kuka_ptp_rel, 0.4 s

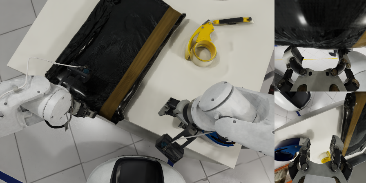R joints 26 -43 -21 -121 -50 -56 28, 332 -80 93, 5 32 -95, 57 77 29, 68. L joints 160 33 -150 -119 -13 34 -55, 352 221 25, 12 -5 -99, -38 -93 0, 120. Camera 231 15 760, 24 2 -97, 8 -100 0

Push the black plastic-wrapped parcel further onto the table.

R: PTP_REL {A1 12.10, A2 -2.92, A3 -13.33, A4 3.30, A5 -33.20, A6 -0.01, A7 -41.60}
R: GRIP(64.8)
L: PTP_REL {A1 -1.35, A2 8.65, A3 1.03, A4 6.47, A5 -7.30, A6 1.30, A7 4.81}
